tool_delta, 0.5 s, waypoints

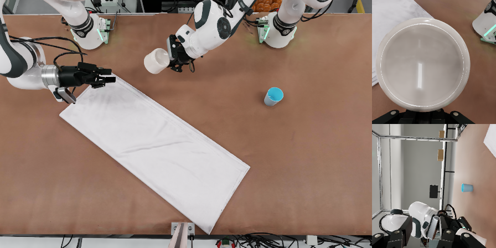R -283 705 424, 100 1 1, 0 100 -5, 45. L -95 881 592, -63 76 12, -11 -25 96, 17. Camera 1047, -1 95 32, 100 1 0

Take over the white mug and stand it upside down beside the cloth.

R498499497501499501499 L399554548522431517483
